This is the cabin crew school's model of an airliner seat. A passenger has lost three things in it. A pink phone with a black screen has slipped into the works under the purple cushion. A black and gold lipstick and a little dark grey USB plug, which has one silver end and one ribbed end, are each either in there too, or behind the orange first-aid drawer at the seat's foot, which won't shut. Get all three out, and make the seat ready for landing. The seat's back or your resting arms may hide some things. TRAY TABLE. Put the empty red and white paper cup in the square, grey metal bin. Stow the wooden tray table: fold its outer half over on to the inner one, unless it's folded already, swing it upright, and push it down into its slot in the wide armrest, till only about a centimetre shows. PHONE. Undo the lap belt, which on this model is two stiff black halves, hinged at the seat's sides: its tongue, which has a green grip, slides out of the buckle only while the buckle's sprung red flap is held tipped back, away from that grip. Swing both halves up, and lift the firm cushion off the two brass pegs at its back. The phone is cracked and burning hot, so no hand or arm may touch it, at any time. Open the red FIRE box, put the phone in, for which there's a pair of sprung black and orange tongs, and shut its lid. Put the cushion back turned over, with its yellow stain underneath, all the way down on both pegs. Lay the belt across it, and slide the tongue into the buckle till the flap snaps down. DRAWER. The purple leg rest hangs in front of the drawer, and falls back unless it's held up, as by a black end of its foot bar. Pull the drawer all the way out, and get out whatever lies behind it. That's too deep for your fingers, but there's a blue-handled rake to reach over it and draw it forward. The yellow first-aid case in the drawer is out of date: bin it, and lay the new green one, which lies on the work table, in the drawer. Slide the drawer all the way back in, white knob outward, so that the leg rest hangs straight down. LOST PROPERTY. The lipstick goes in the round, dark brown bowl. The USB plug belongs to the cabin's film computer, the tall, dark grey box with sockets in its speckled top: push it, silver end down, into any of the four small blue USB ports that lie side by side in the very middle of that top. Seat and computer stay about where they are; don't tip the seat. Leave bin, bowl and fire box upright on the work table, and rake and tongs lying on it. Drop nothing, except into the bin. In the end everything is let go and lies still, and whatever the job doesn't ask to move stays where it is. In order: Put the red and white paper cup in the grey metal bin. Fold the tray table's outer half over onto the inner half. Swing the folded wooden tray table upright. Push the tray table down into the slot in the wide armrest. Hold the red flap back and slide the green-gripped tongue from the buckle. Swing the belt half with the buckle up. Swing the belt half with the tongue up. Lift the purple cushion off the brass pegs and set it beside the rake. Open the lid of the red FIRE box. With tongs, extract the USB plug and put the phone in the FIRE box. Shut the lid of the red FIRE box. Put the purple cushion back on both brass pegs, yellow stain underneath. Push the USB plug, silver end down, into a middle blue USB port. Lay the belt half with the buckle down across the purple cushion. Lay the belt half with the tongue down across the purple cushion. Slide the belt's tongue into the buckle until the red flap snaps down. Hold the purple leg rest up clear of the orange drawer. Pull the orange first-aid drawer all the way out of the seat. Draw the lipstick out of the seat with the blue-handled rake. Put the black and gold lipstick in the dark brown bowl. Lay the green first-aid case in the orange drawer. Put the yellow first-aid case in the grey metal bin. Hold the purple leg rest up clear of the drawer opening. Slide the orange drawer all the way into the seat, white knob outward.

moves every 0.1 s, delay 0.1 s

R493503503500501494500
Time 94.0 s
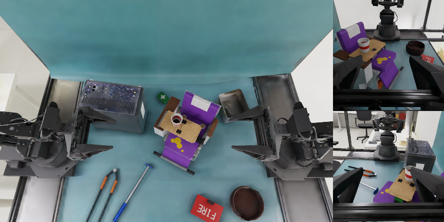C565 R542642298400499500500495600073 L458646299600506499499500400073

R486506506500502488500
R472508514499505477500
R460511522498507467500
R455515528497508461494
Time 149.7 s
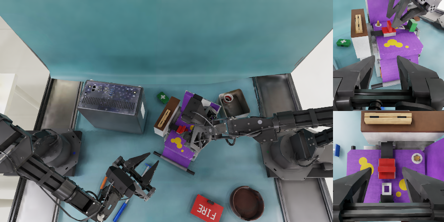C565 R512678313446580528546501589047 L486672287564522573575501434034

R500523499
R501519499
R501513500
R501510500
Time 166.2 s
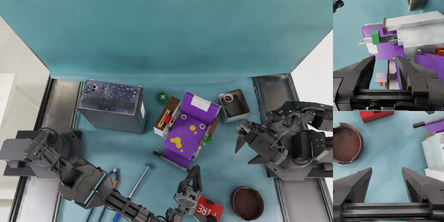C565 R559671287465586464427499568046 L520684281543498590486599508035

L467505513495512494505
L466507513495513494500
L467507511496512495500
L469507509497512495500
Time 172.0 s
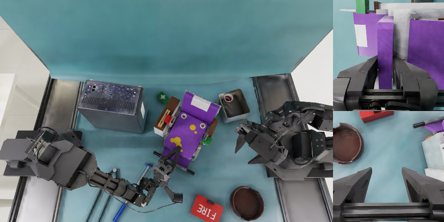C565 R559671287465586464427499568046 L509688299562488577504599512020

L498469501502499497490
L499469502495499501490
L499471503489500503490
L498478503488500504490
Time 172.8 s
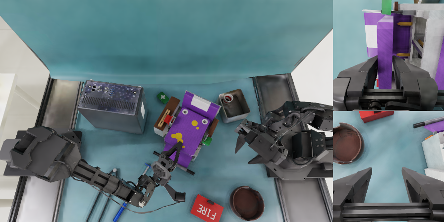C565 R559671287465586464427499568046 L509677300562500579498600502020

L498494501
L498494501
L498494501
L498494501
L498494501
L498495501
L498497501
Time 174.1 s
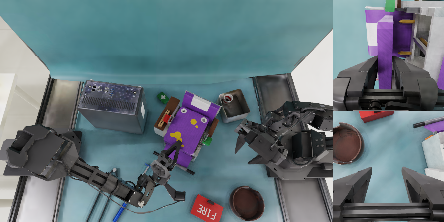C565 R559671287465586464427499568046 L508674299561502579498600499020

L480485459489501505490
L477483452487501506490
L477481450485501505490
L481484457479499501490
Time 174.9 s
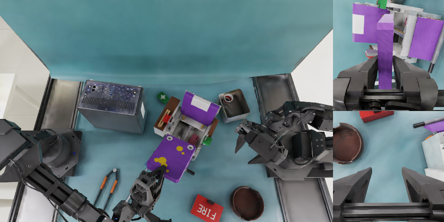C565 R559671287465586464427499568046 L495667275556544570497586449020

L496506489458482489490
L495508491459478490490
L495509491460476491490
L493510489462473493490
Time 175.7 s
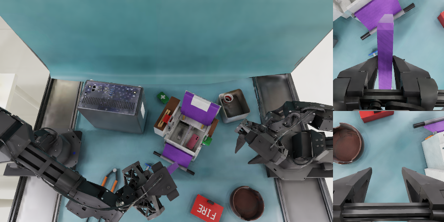C565 R559671287465586464427499568046 L487675269529589536560513421020

L490511483473464507490
L492512487479469508490
L495512491485476508490
L499508494492487505490
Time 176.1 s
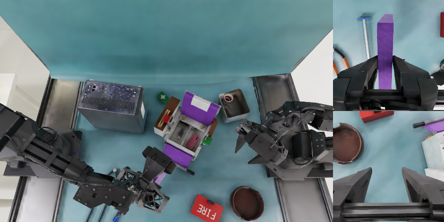C565 R559671287465586464427499568046 L482677266511598518586500448020

L502506495497495503490
L503505496
L504506497
L504505497
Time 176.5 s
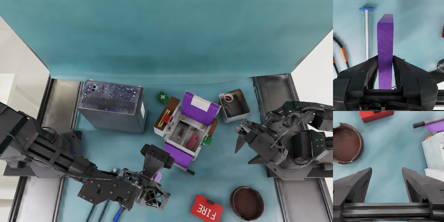C565 R559671287465586464427499568046 L482677265508598516588501452020

L504505497
L504505497
L504505497
L504505497
L504505497
L503504498
L502502499
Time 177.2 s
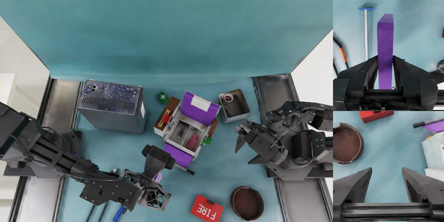C565 R559671287465586464427499568046 L482678265507598516588501453020

L501502499
L501502499
L501502499
L501502499
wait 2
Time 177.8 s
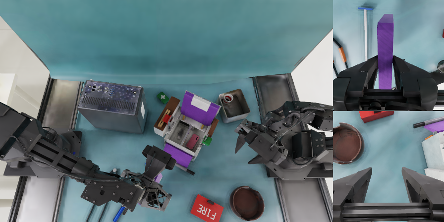C565 R559671287465586464427499568046 L482679265507598516588501452020

hold
R498504495500494500500 L501504499
R497508490499488501500 L501508499500500501490
R493519478495478503500 L500515499499501503490
R490528466491470504500 L499521500499501504490
R490536459485472504500 L498520502500500503490
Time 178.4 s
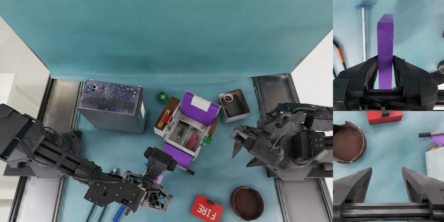C565 R556677281472584453412498548046 L483682263506599515588502452020

R491538457480477504500 L497518504
R490539459477486504500 L497514504
R490540461475493504500 L497511503
R486537468476503504500 L497508504
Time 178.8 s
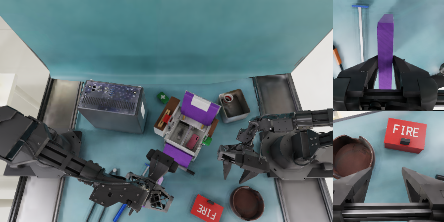C565 R551691267480566428403499525046 L484686263505599514588502452020

R483534474478510504500 L496505503
R480526485483514503500 L496505504
R480520493487515502500 L496505504
R485511498491512502500 L496505504
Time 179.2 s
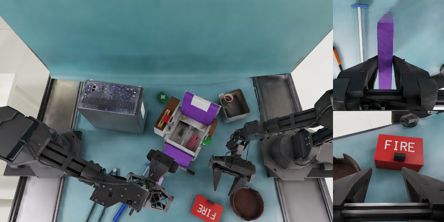C565 R543701261466548419408499538046 L484687263505599514588502452020

R491506499494508501500 L496505504
R498502498496504500500 L496505504
R503500497 L496504504
R505499497 L496504504
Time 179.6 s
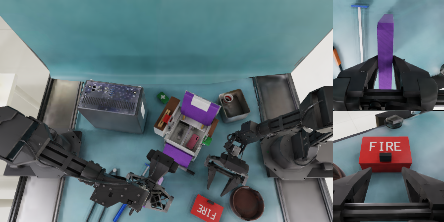C565 R540703262459544420411500546046 L483687263505599514588502452020

R505498497 L496504504
R506498497 L497504504
R505499497 L496504504
R505499497 L498502503
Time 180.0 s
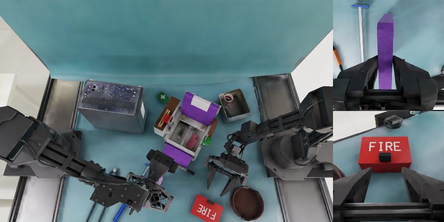C565 R540703262459544420411500546046 L483687264505599515588503452020

R505498497 L498502503
R505498497 L498502503
R505498497 L498502503
R505498497 L498502503
R505498497 L498502503
R505498497 L498502503
R505498497 L498502503
R503498498 L498502503
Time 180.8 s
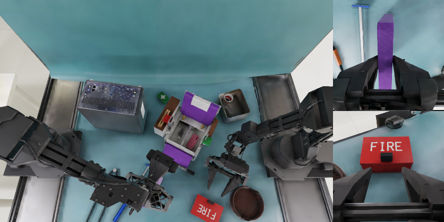C565 R541703262459544420411501545046 L483687264505599515588503452020

R502498498 L498502503
R501498499 L499501502
R501498499 L499501502
R501498499
R501498499
R501498499 L499501502
R501498499 L499501502
R501498499 L499501502
R501498499 L499501502
R501498499 L499501502
R501498499 L499501502
R501498499
R501498499
R501498499
hold
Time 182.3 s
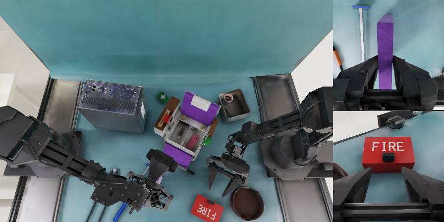C565 R541703261460543419411501545046 L483688264505599515588503452020

hold
hold
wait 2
R497501496 L499500500500501501526
R494502493 L499500500500501501526
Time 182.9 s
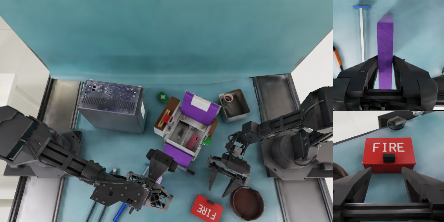C565 R541702261460543419411500545046 L483688264504599515588503452024

R490505486501499500500 L500500499500500500521
R486508483 L501500498
R486510482 L501499497
R486510483 L502498496
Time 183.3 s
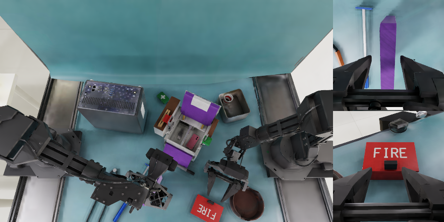C565 R539704255461544419410500543046 L482688265503599516588505453045

R488508488 L502498496
R490506491 L502498496
R493504496 L502498496
R494503498 L502498496
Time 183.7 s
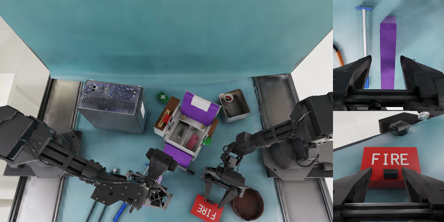C565 R537706252461544419410501543046 L482688265503599516588505453045

R494502500 L502493495
R495502501 L502487495
R495502501500500501472 L501473494
R495501501500500501472 L501462491
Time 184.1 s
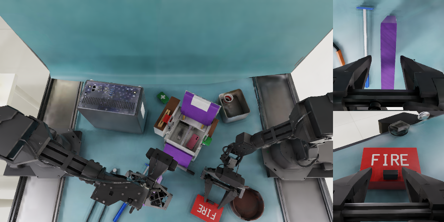C565 R537706251461544419410500543034 L482686265502599516588506453045

R495501501500500500484 L503456485499501490500
R496502500500500500495 L505454479499502482500
R496502501 L510457472497502468500
R496502501 L515460469496502458500
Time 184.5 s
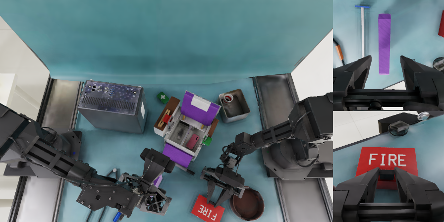C565 R536706252461544419410500543022 L484673260520597516588489454045

R495500500503500499506 L516464471492503454506
R495498499506500497500 L517465474489506454506
R495493498513500495500 L514469477484510457506
R494489498518500494500 L512472477481515460500
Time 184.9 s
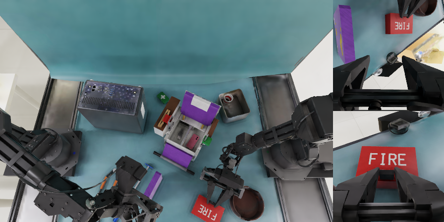C565 R536705251463551422410502544022 L490661251569573502567438458051

R494487496521500494500 L500487477479521470500
R492486496522499494500 L492498477481525480500
R492490497515499498500 L490504485488520489500
R491489497515498499500 L476522490489522502505
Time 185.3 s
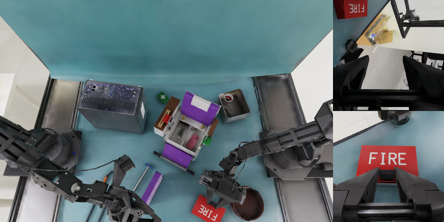C565 R536702250470570436411503545022 L489658243583547469537413468053

R490487495517499496500 L463537490488526511505
R489485492520498495500 L453551500487524523505
R488484491521497496500 L447559509492521531500
R487485490521497496500 L443562520498516536500
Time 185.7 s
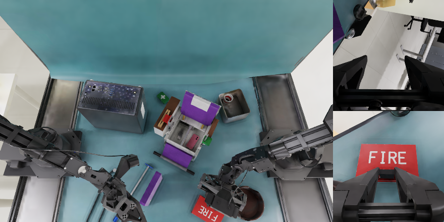C565 R535699249479585452411504546022 L475673243559556441549418471059

R487485489521497496500 L443561527501511539500
R486486488521497495500 L444559534504506542505
R485487488521497495500 L444556539506502544505
R485488488521498495500 L449547540508498541500
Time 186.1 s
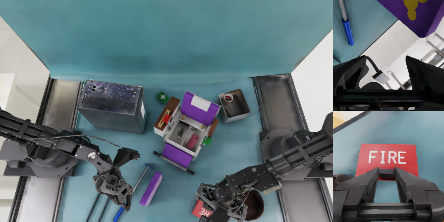C565 R534696246491597476410502544022 L456693254520577440580451464064

R484489487521498495500 L453540539508496538500
R484491487520498494500 L462530532507496531500
R484491486520499494500 L468523526506496526500
R485492487520500494500 L478515517504497518500
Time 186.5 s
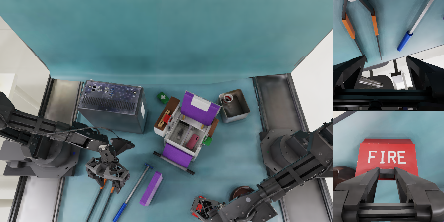C565 R532694242503600502410502543022 L443703266492586449593489466064

R485493486519500494500 L484511511502498513500
R485495486519499494500 L490507505501499508500
R485496486519500494500 L494504501500499504500
R486497486519500494500 L497503500
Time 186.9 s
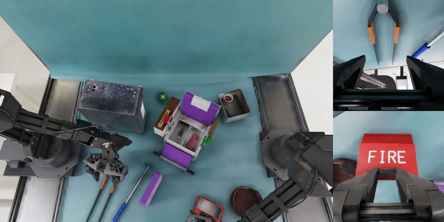C565 R530694238515595527410502543022 L439705269484586451594498467064

R486498487520500494500 L497503499499498503500
R487498489516500496500 L498502499
R489498491512500498500 L498502499
R490498494505500501500 L497503499
